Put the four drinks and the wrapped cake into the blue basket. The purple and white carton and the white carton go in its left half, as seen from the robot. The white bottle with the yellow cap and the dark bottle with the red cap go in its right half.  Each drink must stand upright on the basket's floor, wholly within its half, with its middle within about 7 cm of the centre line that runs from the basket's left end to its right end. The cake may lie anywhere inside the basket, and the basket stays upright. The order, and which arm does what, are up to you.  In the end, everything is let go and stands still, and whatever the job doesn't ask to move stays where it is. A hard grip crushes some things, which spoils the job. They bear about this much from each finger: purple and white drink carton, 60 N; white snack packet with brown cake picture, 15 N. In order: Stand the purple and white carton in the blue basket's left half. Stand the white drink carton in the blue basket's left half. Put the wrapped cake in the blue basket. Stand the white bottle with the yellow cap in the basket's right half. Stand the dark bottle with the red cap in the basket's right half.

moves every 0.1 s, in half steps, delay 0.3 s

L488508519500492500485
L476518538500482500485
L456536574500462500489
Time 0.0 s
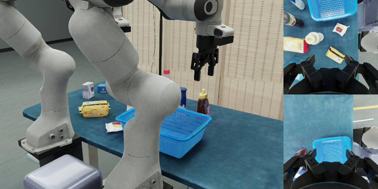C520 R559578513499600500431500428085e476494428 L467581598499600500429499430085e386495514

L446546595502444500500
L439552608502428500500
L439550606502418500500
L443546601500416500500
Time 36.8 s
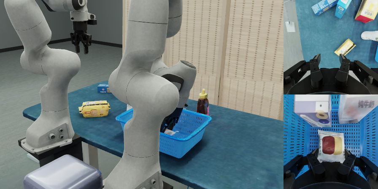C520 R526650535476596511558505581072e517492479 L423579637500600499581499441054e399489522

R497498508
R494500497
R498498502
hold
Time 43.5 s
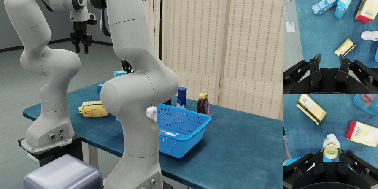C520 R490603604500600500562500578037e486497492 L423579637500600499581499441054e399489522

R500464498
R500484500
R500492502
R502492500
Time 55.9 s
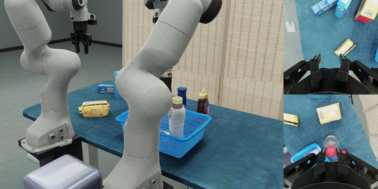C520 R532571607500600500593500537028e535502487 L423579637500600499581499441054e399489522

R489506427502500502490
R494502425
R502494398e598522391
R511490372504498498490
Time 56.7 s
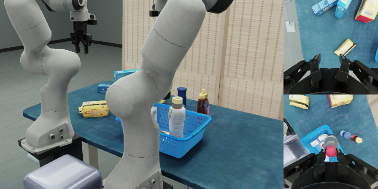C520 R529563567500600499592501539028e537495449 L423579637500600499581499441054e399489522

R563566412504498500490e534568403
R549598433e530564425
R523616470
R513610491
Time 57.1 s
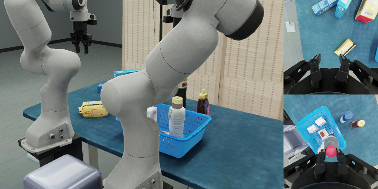C520 R543568542500600499592501539028e545506425 L423579637500600499581499441054e399489522

R506572505
R501548506
R503526506
R503524506
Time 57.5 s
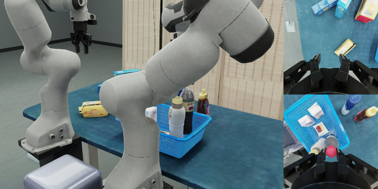C520 R548591534500600499592501540028e549514416 L423579637500600499581499441054e399489522

R501514506
R499502508
R501494506
R501496506
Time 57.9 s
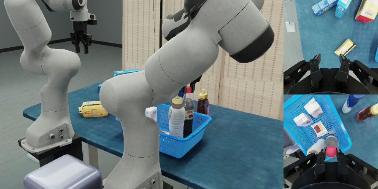C520 R548598534500600499592500540028e549513417 L423579637500600499581499441054e399489522

R501496506
R502496504
R502496504
hold
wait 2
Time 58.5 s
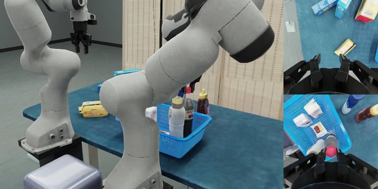C520 R548598535500600500592500540028e549513417 L423579637500600499581499441054e399489522

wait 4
R500502500500500500531
R500502500500500500531
R500500500500500500531
R498498498498498500522
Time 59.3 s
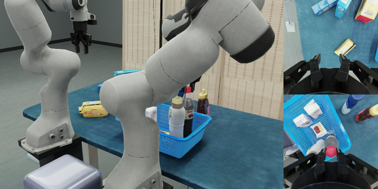C520 R549598535500600500592500540028e549514417 L423579637500600499581499441054e399489522

R500476496498498500513
R502452498
R528418485
R553404469
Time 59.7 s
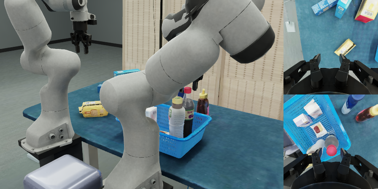C520 R549597535501600500591500541056e549514416 L423579637500600499581499441054e399489522

R579412456
R587434453
R566466467
R544478478
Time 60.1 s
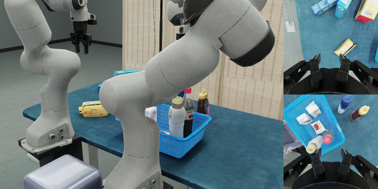C520 R557580532501600500591499540058e548515413 L423579637500600499581499441054e399489522

R517496492
R504502496
hold
hold
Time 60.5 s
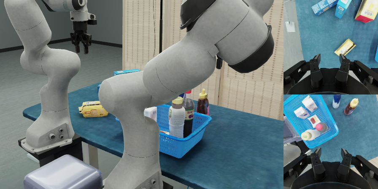C520 R569572525500600500591500541058e546517408 L423579637500600499581499441054e399489522

hold
hold
hold
hold
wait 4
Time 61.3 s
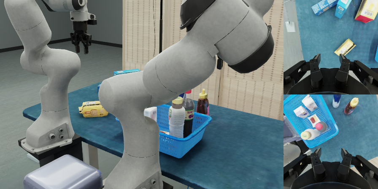C520 R569572525500600500591500541058e546517408 L423579637500600499581499441054e399489522

hold
hold
hold
hold
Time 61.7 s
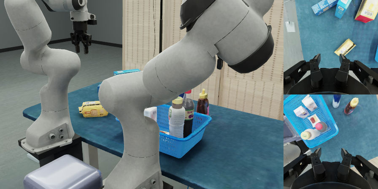C520 R569572525500600500591500541058e546517408 L423579637500600499581499441054e399489522

done
